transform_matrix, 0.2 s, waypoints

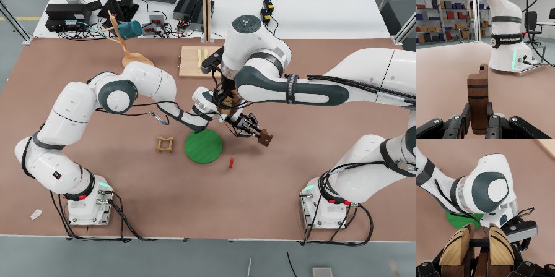R 261 -79 369, 8 9 -99, 72 -69 -1, 83. L 254 -248 101, -45 -84 -30, -88 48 0, 26. Camera -281 -27 1123, 44 2 -90, 2 -100 -1
right matrix: 0.687 0.722 0.078 0.261 0.717 -0.692 0.090 -0.079 0.119 -0.006 -0.993 0.369; gripper: 0.083
left matrix: -0.143 -0.880 -0.453 0.254 -0.263 0.475 -0.840 -0.248 0.954 -0.001 -0.299 0.101; gripper: 0.026

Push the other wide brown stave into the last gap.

right matrix: 0.687 0.723 0.079 0.261 0.717 -0.691 0.091 -0.079 0.120 -0.006 -0.993 0.369; gripper: 0.044
left matrix: -0.157 -0.853 -0.498 0.292 -0.265 0.522 -0.811 -0.247 0.952 0.005 -0.308 0.122; gripper: 0.000
